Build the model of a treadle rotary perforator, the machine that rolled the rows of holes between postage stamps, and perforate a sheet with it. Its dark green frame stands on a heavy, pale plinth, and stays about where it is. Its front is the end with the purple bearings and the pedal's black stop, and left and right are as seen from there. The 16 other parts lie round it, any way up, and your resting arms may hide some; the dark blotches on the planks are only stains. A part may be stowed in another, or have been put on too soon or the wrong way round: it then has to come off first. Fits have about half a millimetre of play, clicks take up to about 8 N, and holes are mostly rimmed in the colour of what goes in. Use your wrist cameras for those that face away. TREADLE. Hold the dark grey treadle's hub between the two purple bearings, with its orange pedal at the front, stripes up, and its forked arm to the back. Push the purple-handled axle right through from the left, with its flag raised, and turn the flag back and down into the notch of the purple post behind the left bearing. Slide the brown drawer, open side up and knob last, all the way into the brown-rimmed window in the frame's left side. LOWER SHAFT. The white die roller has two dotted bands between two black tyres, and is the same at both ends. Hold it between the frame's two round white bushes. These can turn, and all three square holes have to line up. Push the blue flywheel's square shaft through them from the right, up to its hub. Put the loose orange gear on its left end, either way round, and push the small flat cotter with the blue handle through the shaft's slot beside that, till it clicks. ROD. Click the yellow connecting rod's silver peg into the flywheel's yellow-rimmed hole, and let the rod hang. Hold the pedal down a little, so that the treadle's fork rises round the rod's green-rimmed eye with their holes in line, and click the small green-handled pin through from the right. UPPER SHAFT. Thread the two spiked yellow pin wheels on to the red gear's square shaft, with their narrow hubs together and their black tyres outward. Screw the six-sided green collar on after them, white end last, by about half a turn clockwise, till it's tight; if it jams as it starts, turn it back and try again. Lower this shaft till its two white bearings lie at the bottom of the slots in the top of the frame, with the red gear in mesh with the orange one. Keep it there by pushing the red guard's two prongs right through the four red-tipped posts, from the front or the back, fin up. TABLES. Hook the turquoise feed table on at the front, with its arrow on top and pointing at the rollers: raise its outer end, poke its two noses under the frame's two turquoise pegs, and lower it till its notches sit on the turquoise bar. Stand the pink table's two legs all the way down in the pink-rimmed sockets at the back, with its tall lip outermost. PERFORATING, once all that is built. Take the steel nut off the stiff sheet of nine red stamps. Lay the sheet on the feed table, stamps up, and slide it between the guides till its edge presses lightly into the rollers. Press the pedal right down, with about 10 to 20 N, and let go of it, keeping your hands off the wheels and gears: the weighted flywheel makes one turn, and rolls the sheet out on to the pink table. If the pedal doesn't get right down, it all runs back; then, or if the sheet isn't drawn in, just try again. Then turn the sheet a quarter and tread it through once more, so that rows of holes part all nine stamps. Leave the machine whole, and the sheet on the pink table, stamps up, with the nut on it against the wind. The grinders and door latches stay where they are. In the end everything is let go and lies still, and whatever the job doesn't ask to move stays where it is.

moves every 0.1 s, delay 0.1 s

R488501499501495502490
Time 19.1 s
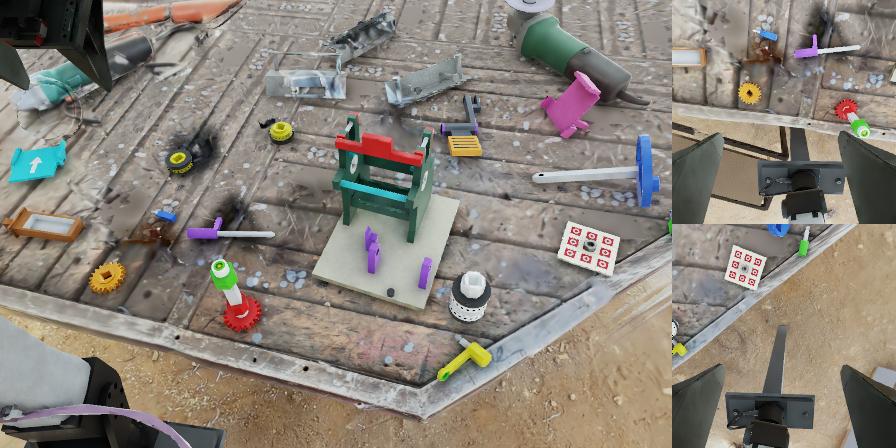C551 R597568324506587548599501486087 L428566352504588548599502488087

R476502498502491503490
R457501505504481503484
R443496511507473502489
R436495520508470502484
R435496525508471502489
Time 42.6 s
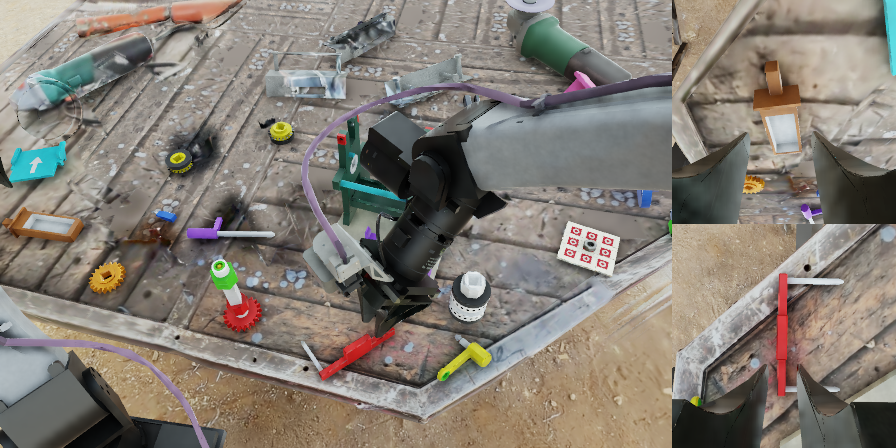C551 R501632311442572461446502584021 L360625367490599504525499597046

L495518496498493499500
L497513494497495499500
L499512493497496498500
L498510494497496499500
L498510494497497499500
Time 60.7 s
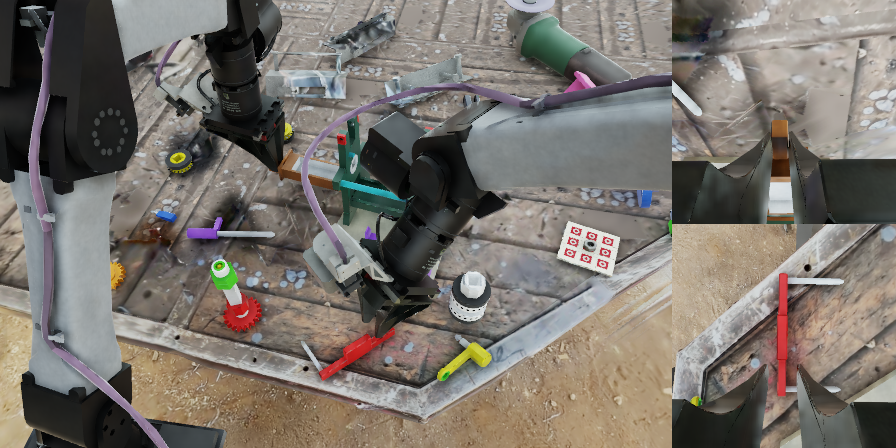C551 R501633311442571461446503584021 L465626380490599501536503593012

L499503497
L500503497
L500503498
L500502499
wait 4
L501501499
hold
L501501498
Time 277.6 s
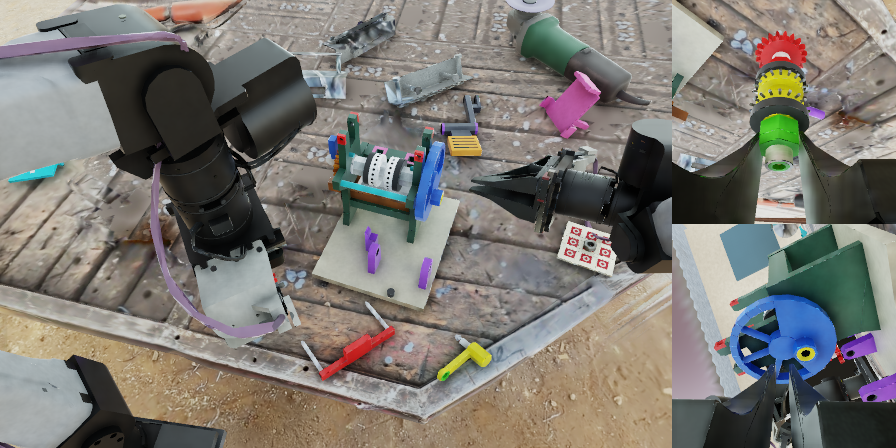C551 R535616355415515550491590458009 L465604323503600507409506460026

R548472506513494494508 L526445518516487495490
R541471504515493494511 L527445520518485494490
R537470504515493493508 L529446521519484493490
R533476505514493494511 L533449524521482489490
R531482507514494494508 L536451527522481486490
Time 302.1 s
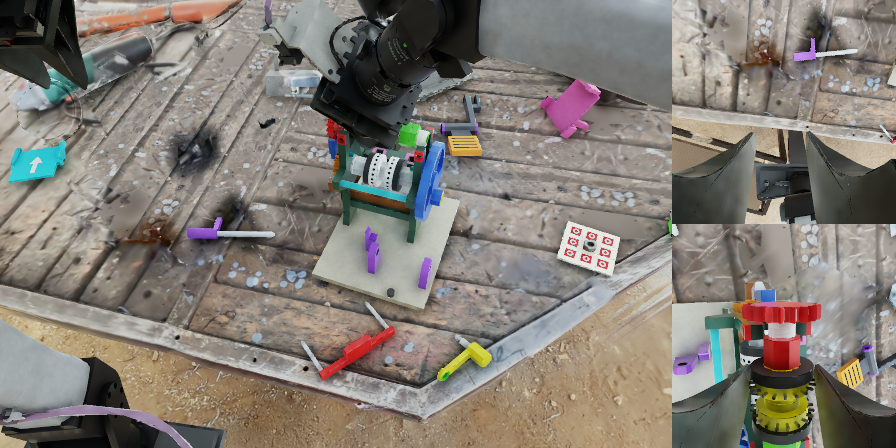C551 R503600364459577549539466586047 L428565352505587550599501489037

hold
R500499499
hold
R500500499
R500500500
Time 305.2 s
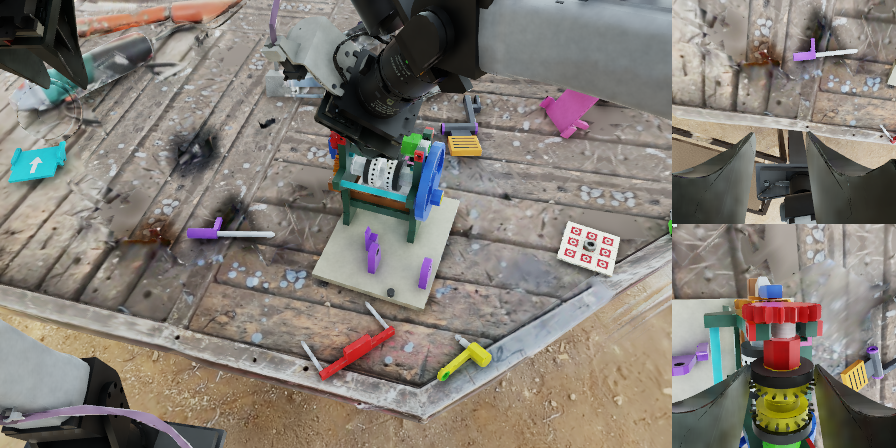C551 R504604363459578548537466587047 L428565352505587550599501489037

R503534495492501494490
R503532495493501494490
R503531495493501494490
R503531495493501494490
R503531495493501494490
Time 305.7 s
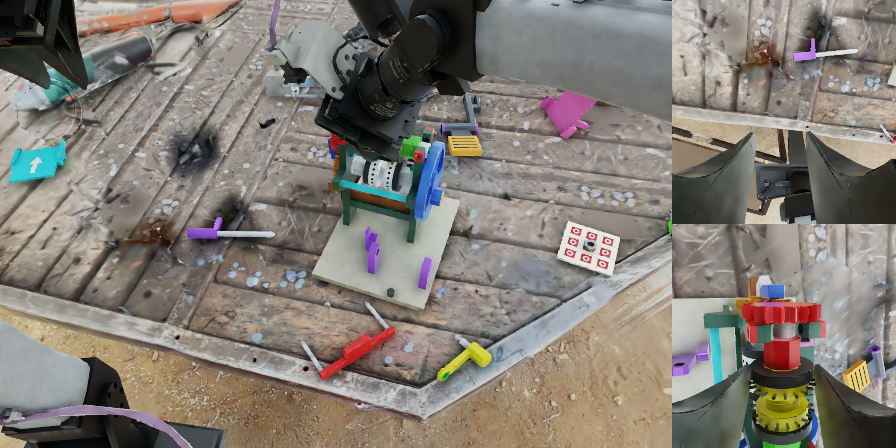C551 R504605363459578547537467587047 L428565352505587550599501489037

R503527495494501495490
R502523496495501496490
R500500500500500500490
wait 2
R501502499
R500499500
R498496501501501500490
R496492502502501501490
R495490503502501502490
R493488503502501503490
R491485503502501503490
R490482504503502504490
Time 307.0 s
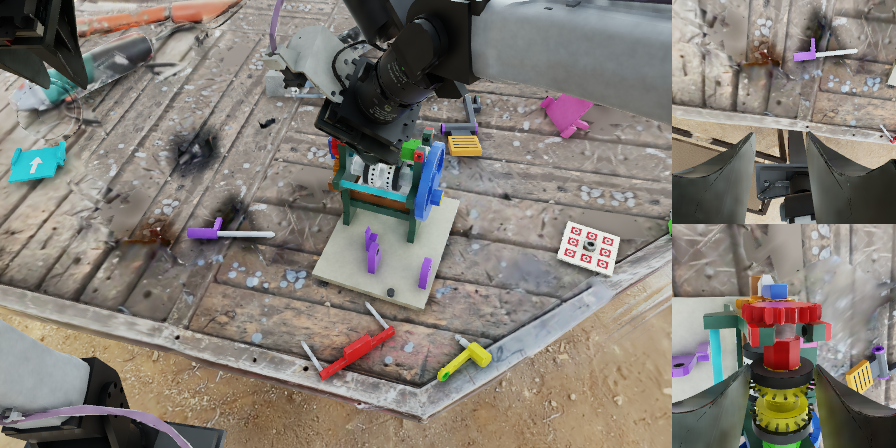C551 R504607363460579546537467587047 L428565352505587550599501489037

R489480505504502505490
R489480504504501504490
R490483503503501504490
R490486503503501504490
R491489502503501504490
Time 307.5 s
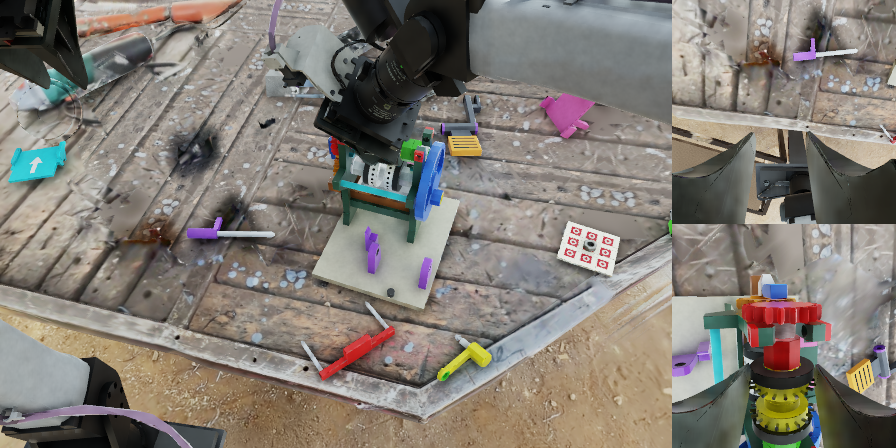C551 R504607363461580546537468587047 L428565352505587550599501489037

R491492501502501503490
R492495501502501503490
R492495501502501503490
R493496499501500502490
R495497498501499500490
R495497498
R495497498
R494497498
R494497498
R494497498
R494497498
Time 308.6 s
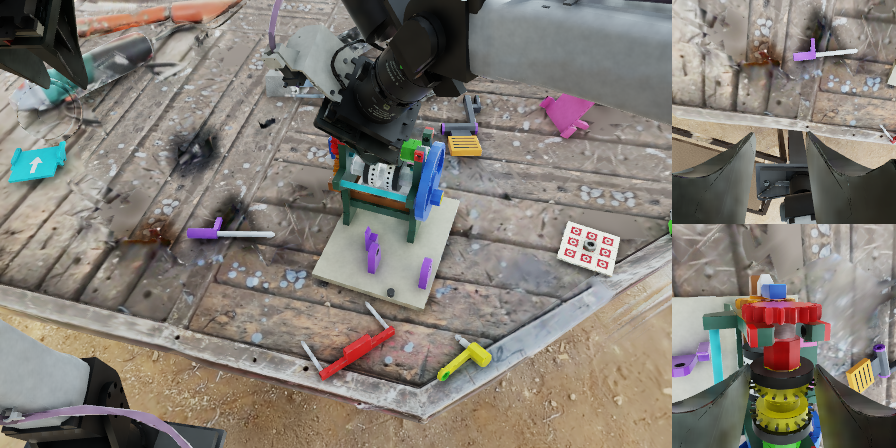C551 R504607363461579547538468587047 L428565352505587550599501489037

R495497499
R495497499
R495497499
R496497499
R496497499
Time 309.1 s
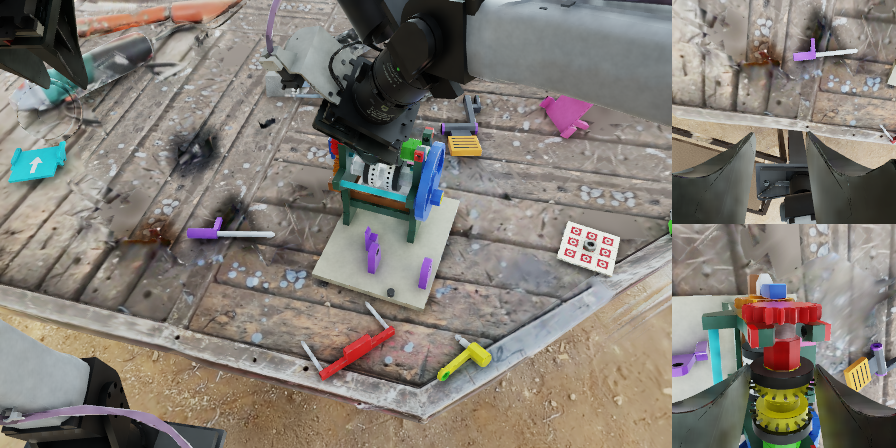C551 R504607363462580547537466587047 L428565352505587550599501489037

R496498499
R496498499
R496498499
R496498499
R496498499
R496498499
R496498499
R497498499
R497498499
R500500500500500500490
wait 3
R502503500
R503505501499501499490
R505507501
R507510501498501498490
R508512502497502497490
R510514502497502497490
R512517502497502497490
R513519503496502496490
R515522503495503496490
R517524503495503495490
R518526504495503495490
R520529504494504494490
R520529504494504494490
R518528506495503495490
R517528507496503495490
R516528504495503495490
R514529501495502494490
R513530499494501494490
R513530498494501494490
R513530499494501494490
R513530499494501494490
R513530499494501494490
R513530499494501494490
R513530499494501494490
R513530499494501494490
R513530499494501494490
R513530499494501494490
R501495501501500502490
R490460503507499510490
R496482502503500505514
R502503500499500499509
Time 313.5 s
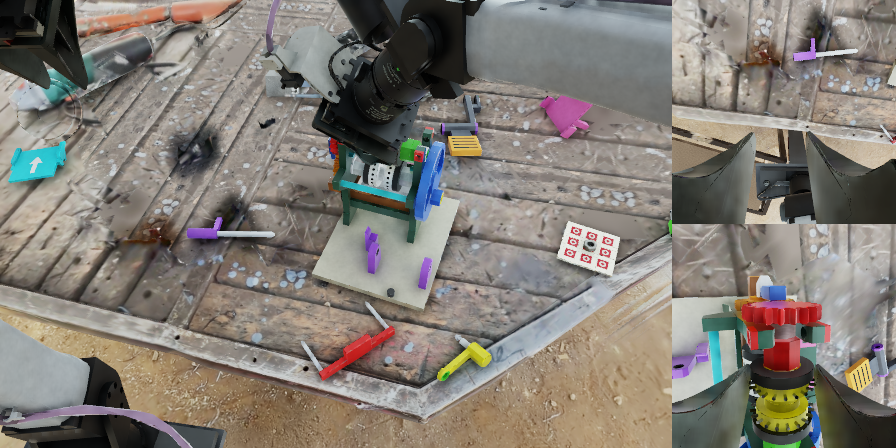C551 R504607363462579547538467586047 L428565352505587550599501489037

R497481499502500504507
R497458502506500507500
R499450499506500506500
R503446496507501503500
R508447488504494500495
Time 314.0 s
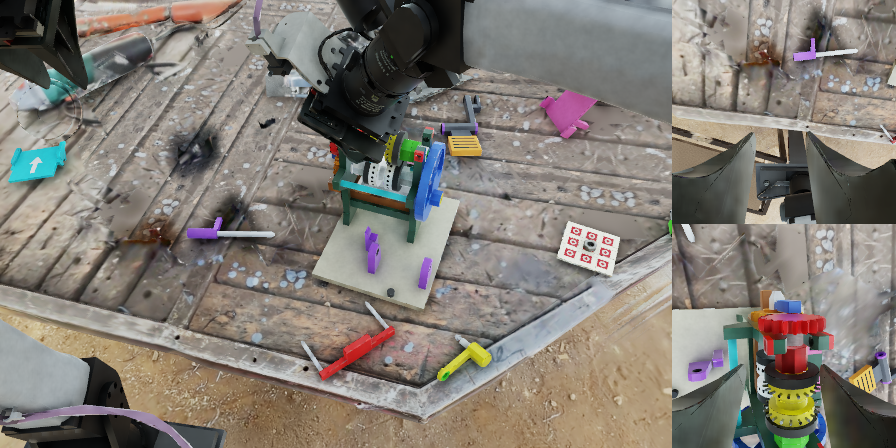C551 R499601361457578545538470588055 L428565352505587550599501489037

R509447482503488499495
R513462479498479497494
R515477477495472496500
R516486469494467498494
R515493463495464501500
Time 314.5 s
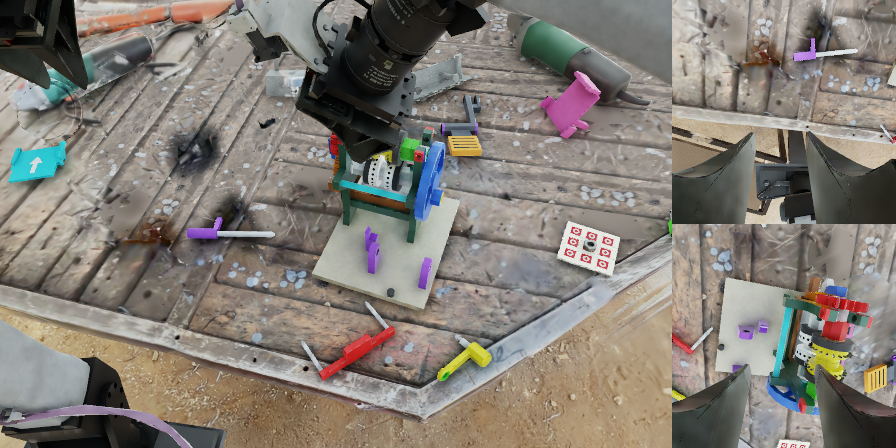C551 R500591346452585524516482597047 L428565352505587550599501489037

R513507464496465505495
R511517467497466509500
R514532470497470509500
R516544474497473508500
R517551476497477508500
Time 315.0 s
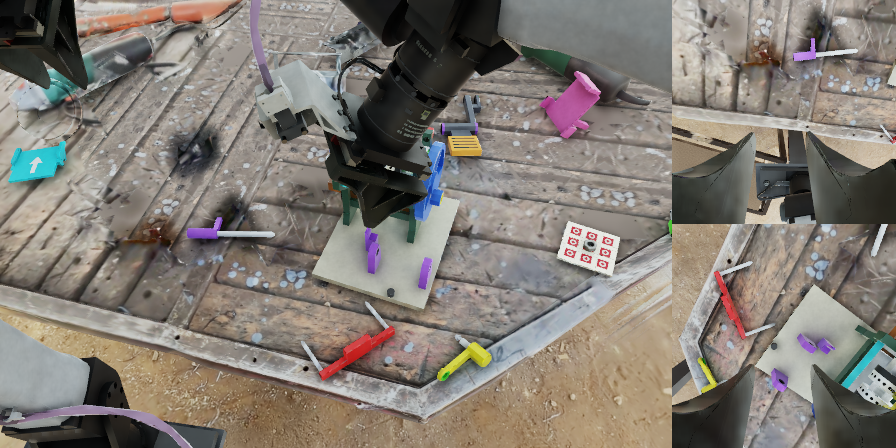C551 R500600327444582488475497597042 L428565352505587550599501489037

R514553478497479511500
R510556477496481511500
R507559475495482510500
R504547482497487508500
R504538488498491505500
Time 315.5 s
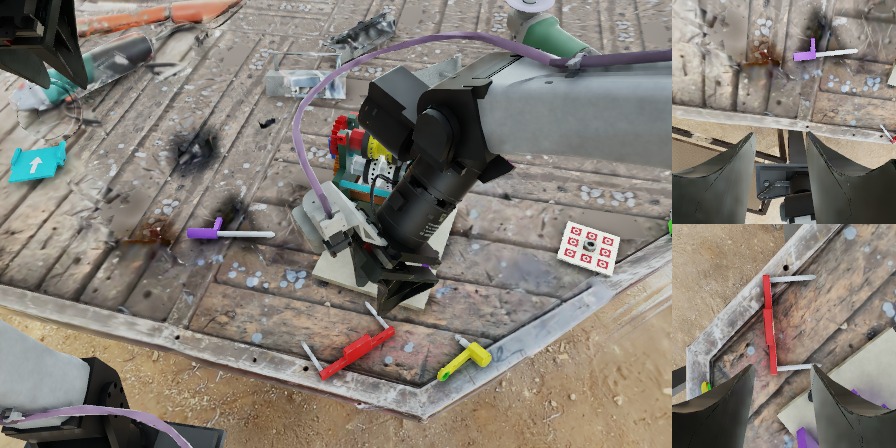C551 R500624314441573465452503588042 L428565352505587550599501489037

R504524493499496502500
R505516497
R508512501
R510511503501499499500
R510510504
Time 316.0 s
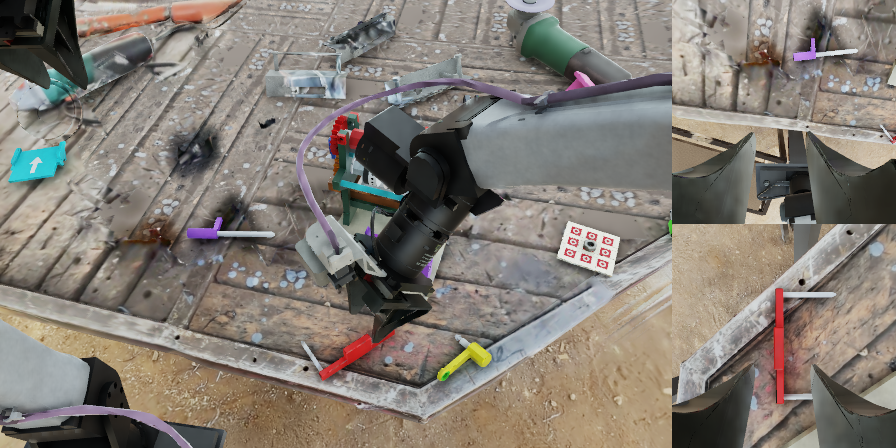C551 R498630311440569460448503585042 L428565352505587550599501489037

R510511504
R511511504
R511511504
R510509505
R507506506
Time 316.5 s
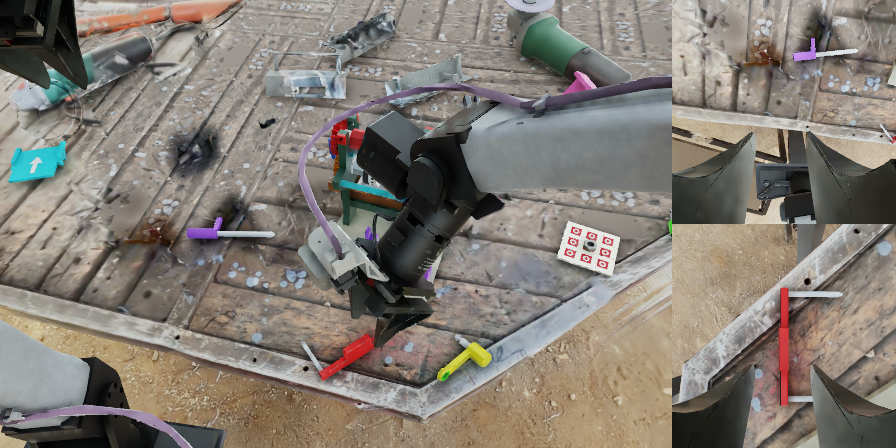C551 R499631310440569459447504585042 L428565352505587550599501489037

R506503507
R505502505
R503502503
R502501501
hold
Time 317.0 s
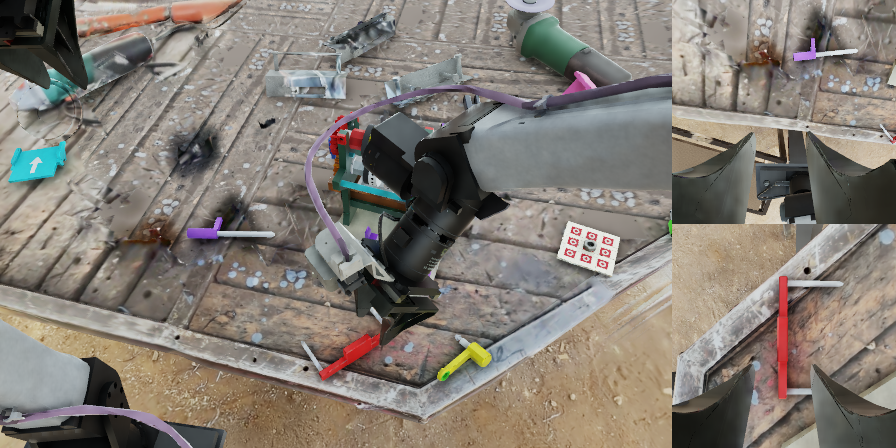C551 R500632311441570460446503584042 L428565352505587550599501489037

hold
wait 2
R498502498499501500500
R496504497498502499500
R492510493497502498500
R489514490496501498500
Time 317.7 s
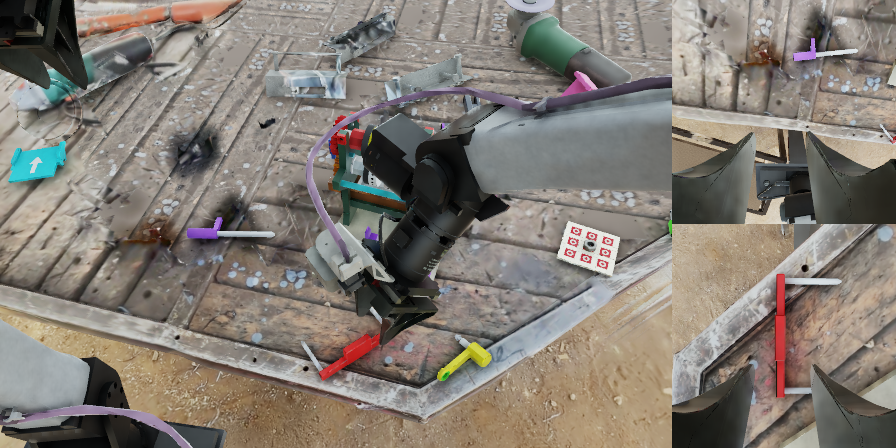C551 R500633312440570461447502585042 L428565352505587550599501489037

R489518488497501496500
R490518487498501495500
R492512489499501495500
R494508491498501496500
R494503492498500499500
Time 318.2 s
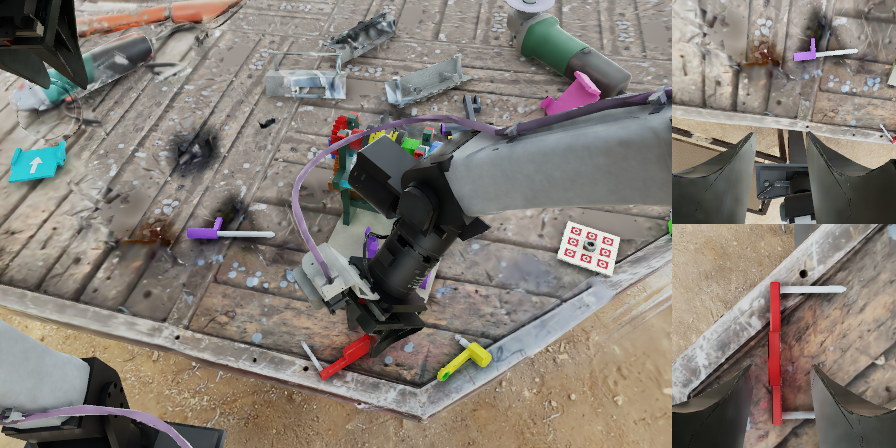C551 R497639310442572462448504586042 L428565352505587550599501489037

R493499491498498502500
R493498491498498502500
R493498491498498502500
R493497491498498502500
R494497491498498502500
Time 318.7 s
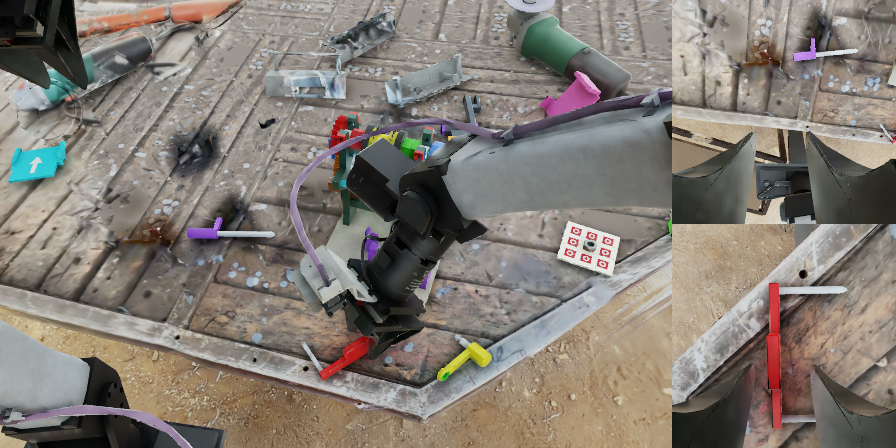C551 R497640310442572462449504586042 L428565352505587550599501489037

R493497491498498502500
R494497491498498502500
R494497493
R497498496
R498499499
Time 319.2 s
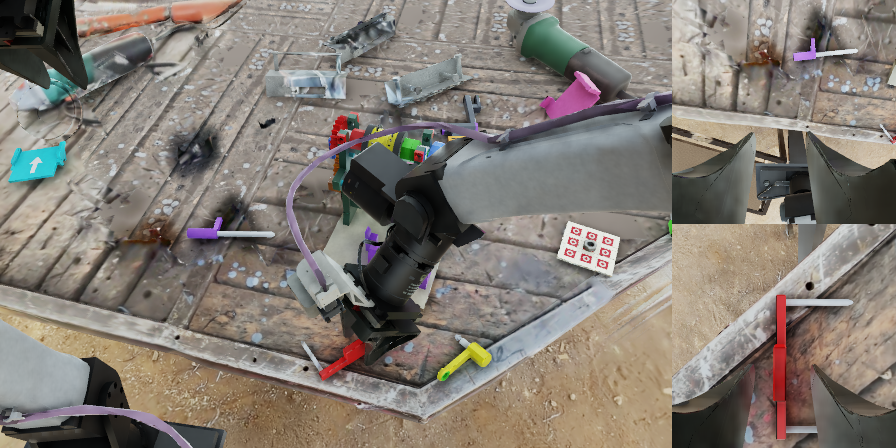C551 R496640308442571460447505585042 L428565352505587550599501489037

hold
hold
hold
R500500500500500499460
R500500500500500499460
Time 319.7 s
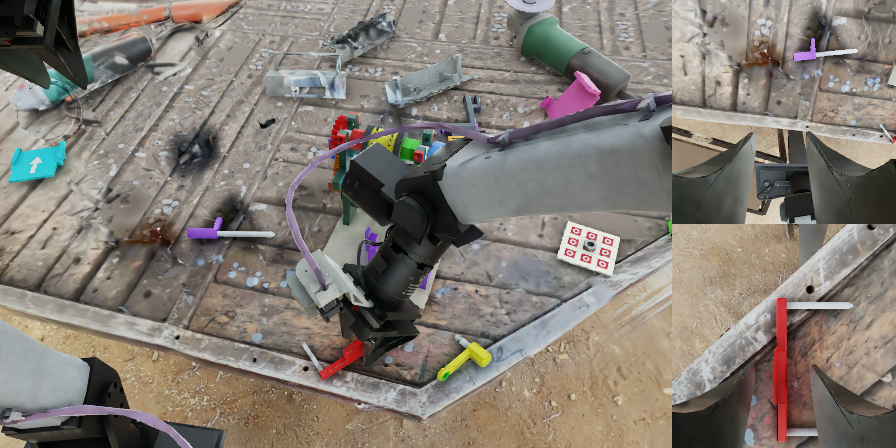C551 R496639308441570459447505585031 L428565352505587550599501489037

R500500501500500500480
R500500501500500500493
R500500501500500500493
R500500501500500500493
R496485505503500502493
R492470509505500505493
R493460513506502503493
R495453515508504501493
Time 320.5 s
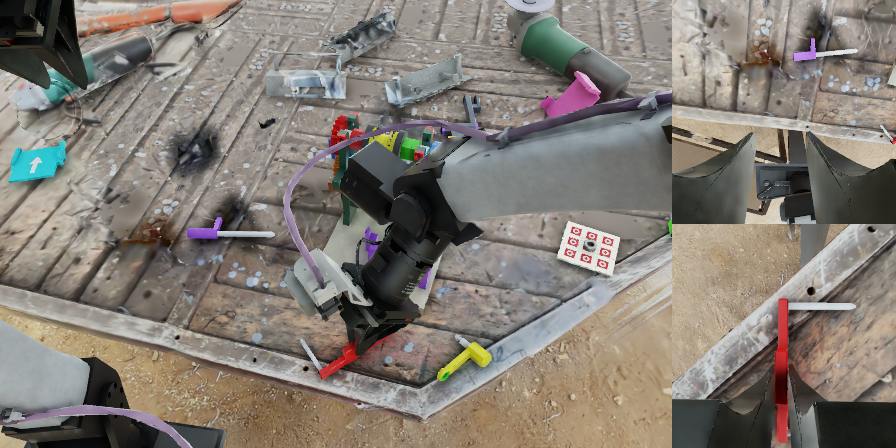C551 R495638308442570459447506585008 L428565352505587550599501489037

R500440523509511500493
R503430531510517499493
R505422537509524499493
R507419540509529498493
R510424543508535499493
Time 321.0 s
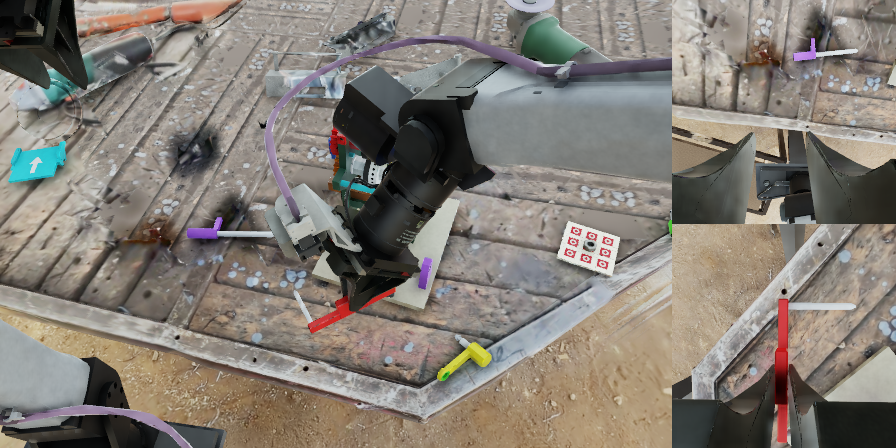C551 R495618314440574471460504592008 L428565352505587550599501489037

R512430544507538499493
R512448542505540500493
R511464540504541501493
R513483538502542503493
R519495537500544503493
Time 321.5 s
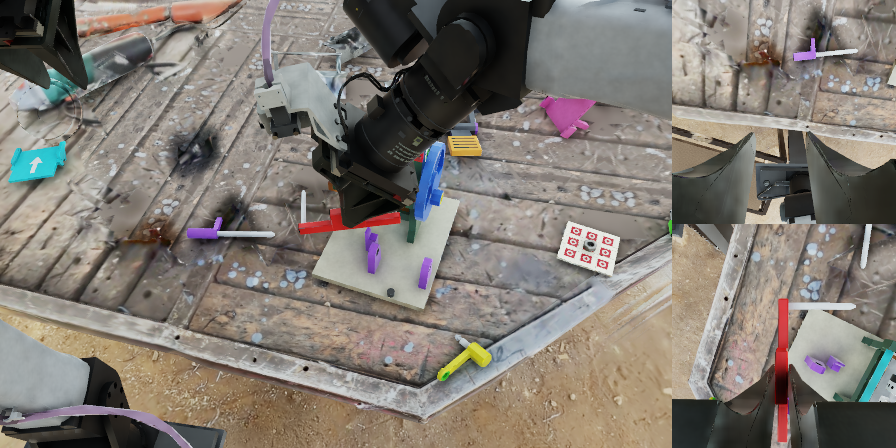C551 R495600329433574504501497600008 L428565352505587550599501489037

R523510532496537501493
R521517530494530499493
R514503524497519501493
R507493518499510502493
R504490514501505502493
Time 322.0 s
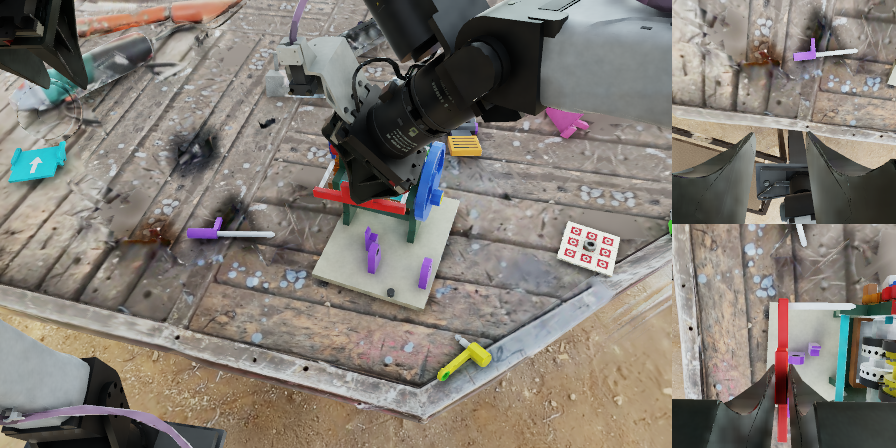C551 R498603338436574523535501594008 L428565352505587550599501489037

R501487515503504503493
R502487513504503503493
R502488512503503503493
R502489511503503502493
R502489511503503502493
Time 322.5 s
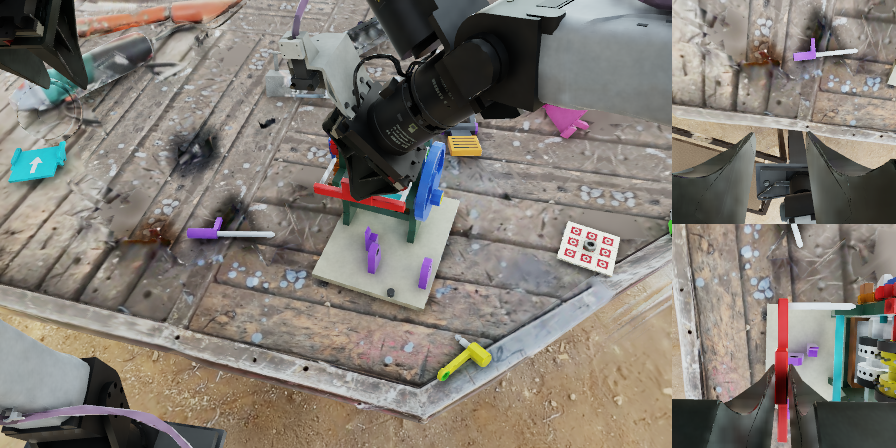C551 R498602339436573524537502593008 L428565352505587550599501489037

R502489511503503502493
R502489511503503502493
R502491509503502502493
R502494506
R501497503
R501497501
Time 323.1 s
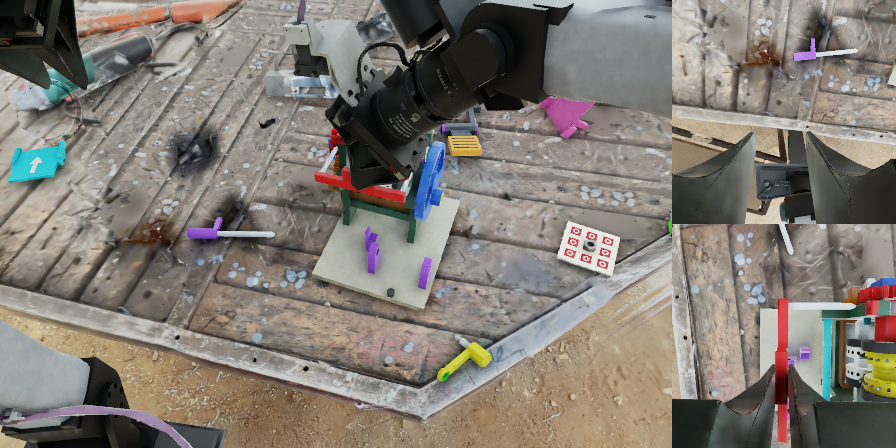C551 R498600341435572526539501592008 L428565352505587550599501489037

R501498501
R501498501
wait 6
R502498500
R502498500
R502498500501500499493
R502498500
R502498500
R502497500
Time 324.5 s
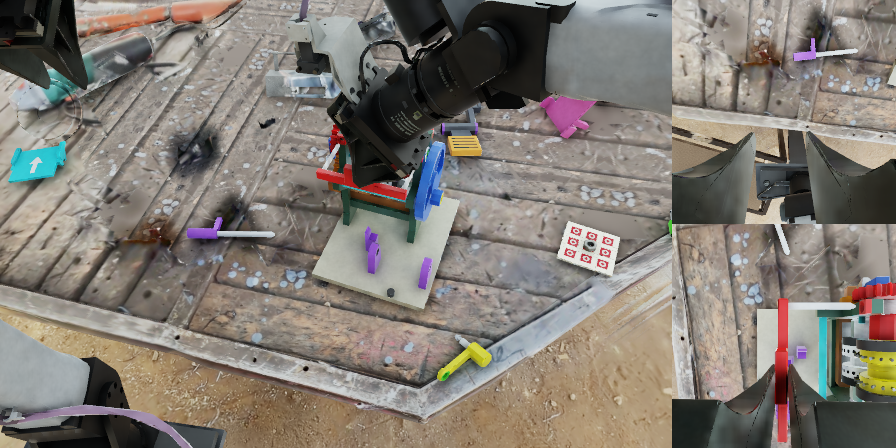C551 R499600342436571527540501592008 L428565352505587550599501489037

R502497500
R502498501
R502498501
R501498501
hold
R501500500
